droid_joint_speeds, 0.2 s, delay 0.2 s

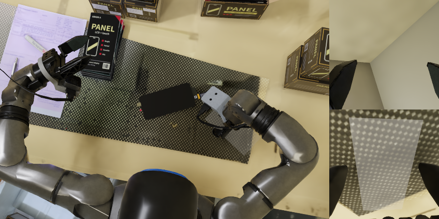R joints -96 -61 86 -9 101 79 -6, 233 -146 22, -1 1 -100, 81 -58 -1, 81. L joints -67 94 -78 20 50 -12 73, 321 216 229, 53 -82 21, 73 31 -61, 81. Camera 99 9 922, 16 2 -99, 14 -99 0

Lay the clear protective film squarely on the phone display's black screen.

[0.06, 0.02, 0.02, 0.00, -0.01, -0.05, -0.04, 0.00, 0.00, 0.00, 0.00, 0.00, 0.00, 0.00, 0.00, 0.00]
